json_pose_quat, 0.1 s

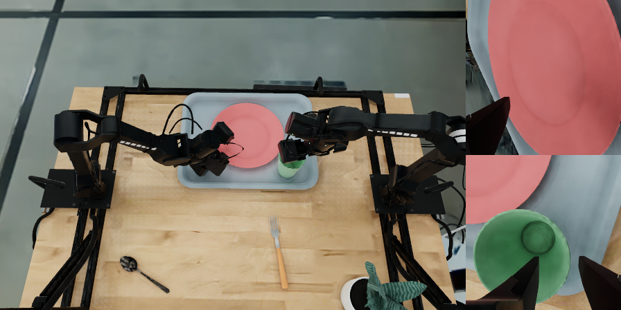R 95 -176 128, 17 14 -98, 26 -96 -9, 29. L 145 61 59, 47 -57 -67, -43 52 -74, 79. Camera -318 30 1043, 40 0 -92, 2 -100 0
{"right": {"position": [0.095, -0.176, 0.128], "rotation": [0.058, -0.985, -0.128, -0.095], "gripper": 0.029}, "left": {"position": [0.145, 0.061, 0.059], "rotation": [0.137, -0.311, 0.860, -0.381], "gripper": 0.079}}

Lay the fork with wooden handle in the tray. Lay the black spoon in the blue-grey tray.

{"right": {"position": [0.076, -0.174, 0.143], "rotation": [0.050, -0.988, -0.120, -0.086], "gripper": 0.030}, "left": {"position": [0.146, 0.059, 0.052]}}
